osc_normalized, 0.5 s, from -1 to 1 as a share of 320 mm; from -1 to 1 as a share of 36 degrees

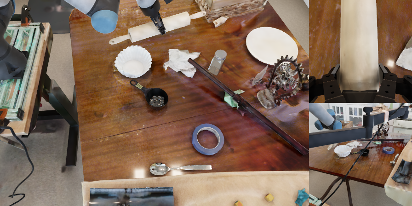R 648 118 73, 32 11 -94, 33 -94 0, 54. Camera 581 -595 738, 3 46 -89, 100 -6 0

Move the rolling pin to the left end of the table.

[-0.007, 0.043, -0.005, 0.001, 0.003, -0.006, 0.67]
